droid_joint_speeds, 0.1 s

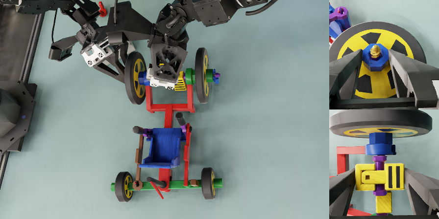R joints -13 13 16 20 35 -29, 75 11 108, -7 49 -87, 100 3 -7, 50. L joints 37 14 33 -64 62 -117, 80 93 86, -61 -49 -63, 70 5 -71, 28. Camera -244 -205 707, 34 29 -89, 10 -96 -27

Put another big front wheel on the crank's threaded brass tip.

[0.00, 0.00, 0.00, 0.00, -0.01, 0.00, 0.42, 0.00, 0.01, 0.01, -0.06, -0.01, 0.07, 0.40]
